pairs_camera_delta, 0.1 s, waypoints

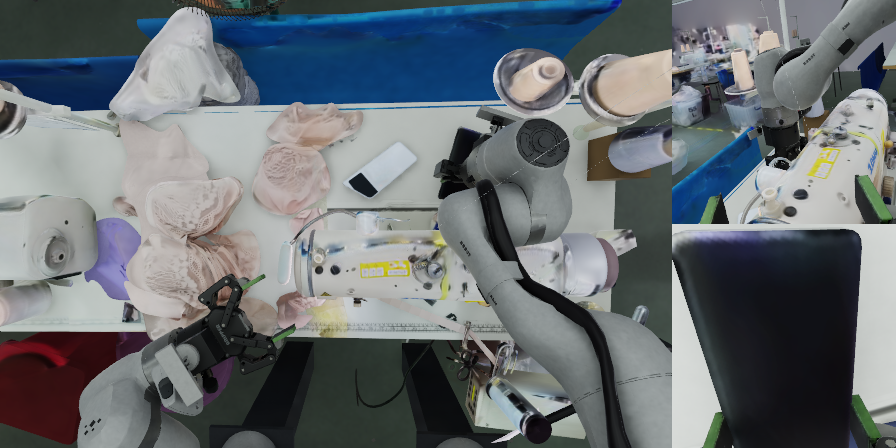R 273 -91 852, 1 5 100, 97 24 -2, 79. L -87 119 603, 86 -50 -8, 50 87 1, 88. Camera 909, -6 6 -100

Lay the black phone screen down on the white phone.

R: position x=-39 y=+10 z=-36 rotation rx=+2.6 ry=-1.6 rz=+9.5 grip=-41 | L: position x=+0 y=+0 z=+1 rotation rx=-0.1 ry=-0.1 rz=-0.1 grip=-1
